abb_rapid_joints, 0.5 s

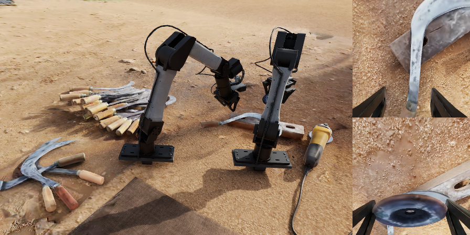R joints -21 117 96 -69 -1 30, 367 -354 134, 1 1 -100, -77 -64 -2, 91. L joints -50 111 79 -34 1 4, 290 -122 114, 24 -31 -92, -81 -59 -2, 56. Camera -742 54 701, 84 6 -54, 7 -100 0
T_ROB_R: MoveAbsJ [-20.7,117.1,96.0,-68.7,-1.0,29.8], vmax, fine, tool0;
T_ROB_R: g_MoveTo 90.5;
T_ROB_L: MoveAbsJ [-49.6,111.0,78.5,-34.4,0.7,4.3], vmax, fine, tool0;
T_ROB_L: g_MoveTo 55.9;

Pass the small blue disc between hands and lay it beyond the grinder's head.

T_ROB_R: MoveAbsJ [-32.4,125.3,104.2,-67.8,0.3,16.2], vmax, fine, tool0;
T_ROB_R: g_MoveTo 50.0;
T_ROB_L: MoveAbsJ [-49.9,116.4,86.4,-49.0,1.1,6.7], vmax, fine, tool0;
T_ROB_L: g_MoveTo 46.3;
